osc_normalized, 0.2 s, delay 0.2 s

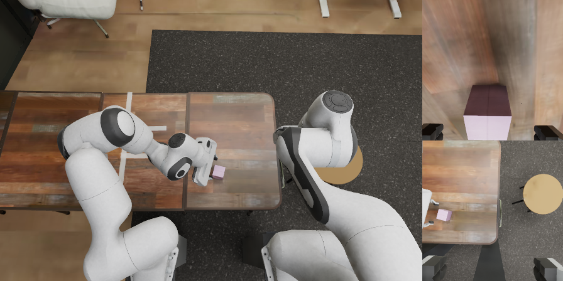R 325 -251 444, 0 -1 -100, 2 -100 1, 78. L 345 27 73, -12 -49 -86, 97 -24 -1, 78. Camera 0 50 1314, 36 -1 -93, 1 -100 1

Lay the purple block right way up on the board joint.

[0.000, 0.000, 0.000, 0.000, 0.000, 0.000, -0.99, 0.000, 0.000, 0.000, 0.000, 0.000, 0.000, -0.99]
